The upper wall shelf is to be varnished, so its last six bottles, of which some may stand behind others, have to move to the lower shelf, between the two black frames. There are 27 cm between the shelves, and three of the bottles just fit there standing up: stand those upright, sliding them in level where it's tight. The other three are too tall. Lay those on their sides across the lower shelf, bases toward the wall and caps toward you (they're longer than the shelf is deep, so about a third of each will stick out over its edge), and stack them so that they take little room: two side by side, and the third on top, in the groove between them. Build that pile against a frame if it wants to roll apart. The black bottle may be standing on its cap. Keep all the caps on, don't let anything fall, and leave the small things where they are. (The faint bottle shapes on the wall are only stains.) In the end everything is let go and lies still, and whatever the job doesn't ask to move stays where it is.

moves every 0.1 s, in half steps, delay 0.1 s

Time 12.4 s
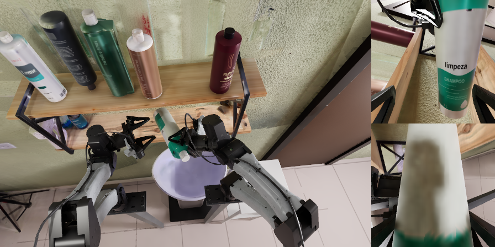C560 R480670331416548524547588491073 L456663343589501545513595473098

R578512557565512449490 L386466505423442433500
R606524561567516434490 L382464514427442426500
R623532566567516421490 L375458521433440423500
R634540561562514413490 L365444523444438420500
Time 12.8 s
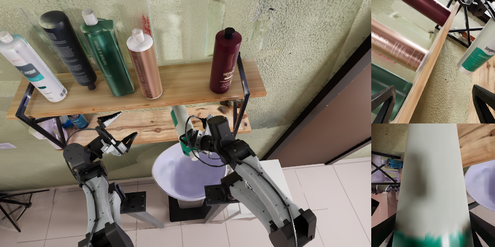C560 R494678337434563542570571503073 L438648341571492570544583465098

R639548556557512408490 L357436522454436420500
R642562548547512406490 L340438524463430415500
R645578541535512404490 L326438524471426414500
R634582547528514413490 L312440523481418414500
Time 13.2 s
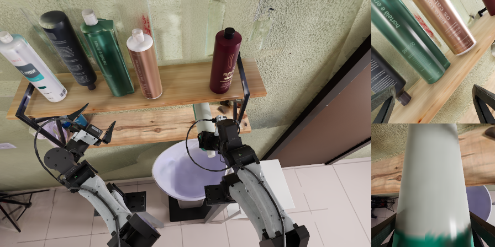C560 R514686345467570564593534511073 L419632342541488591576559474098

R621578557524514423490 L298444525487412415500
R580562557516510452490 L291454526490408420500
R547558552506508475490 L288460526492402424500
R524552538497506491490 L311478529488412433500
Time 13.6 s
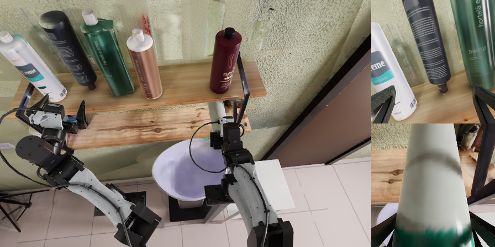C560 R530696355494566575600501508073 L396615345499486599596527504098

R515544531496508501490 L335492533485422441500
R512528516497508504490 L386514543482450459500
R507516505497506504490 L424532549484474473500
R504510499499506504490 L446550536485484479500
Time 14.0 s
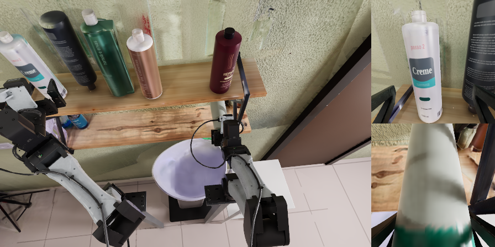C560 R532702360497567574600498507073 L380605350470491595595506530098

R504508501499506504490 L454560523485488481500
R504508501499506504490 L459560514484488483500
R504506501501506504490 L464558513484490483500
R504506499502506502490 L464558513484490485500
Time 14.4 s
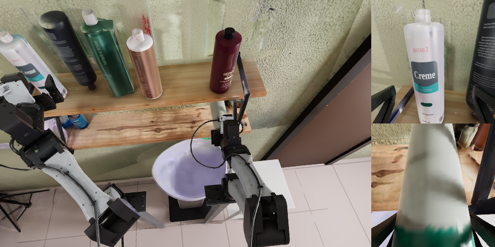C560 R532702361496568573600498507073 L379604352469492595595504532098

R504504499500506502490 L464558513486490486500
L470552511488492488500
L479540507491494491500
L487532504493498495500
